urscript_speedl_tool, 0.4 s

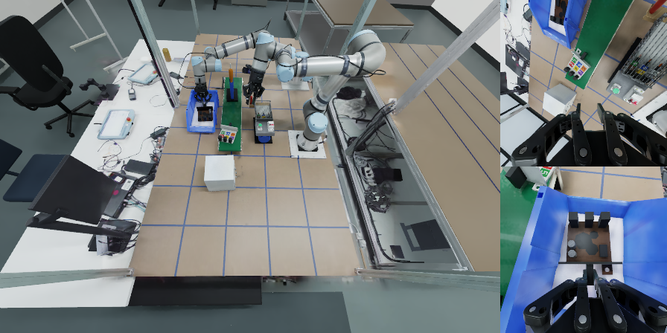R -309 956 1065, 4 94 -34, -99 -1 -13, 15. L 33 692 811, -20 91 -37, 84 35 42, 38. Camera 1032, 4 87 49, 100 -5 0

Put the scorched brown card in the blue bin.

speedl(in_tool([0.000, 0.000, -0.016, 0.00, 0.00, 0.03]), a=5) # right
rq_move(150) # right
speedl(in_tool([0.027, 0.003, -0.010, 0.23, 0.02, 0.53]), a=5) # left
rq_move(144) # left
